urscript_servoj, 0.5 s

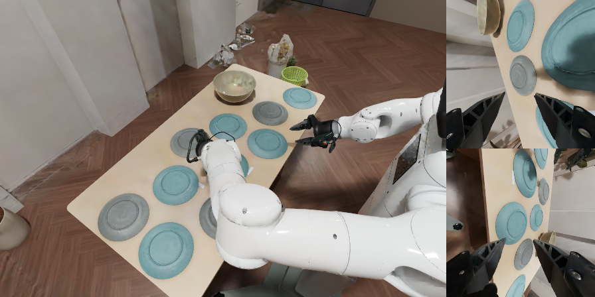R joints -132 -25 89 -142 -38 43 25, 352 -236 113, 77 5 -64, 64 4 77, 55. L joints -1 -61 32 -79 -18 16 -6, 622 44 123, 67 -37 -64, -56 31 -77, 55. Camera 196 478 839, 37 -52 -77, -81 -59 0
servoj([-2.2961, -0.4279, 1.5584, -2.4793, -0.6557, 0.7483, 0.4426]) # right
rq_move(91) # right
servoj([-0.0151, -1.0710, 0.5641, -1.3716, -0.3163, 0.2739, -0.1116]) # left
rq_move(90) # left

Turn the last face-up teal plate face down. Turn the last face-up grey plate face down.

halt
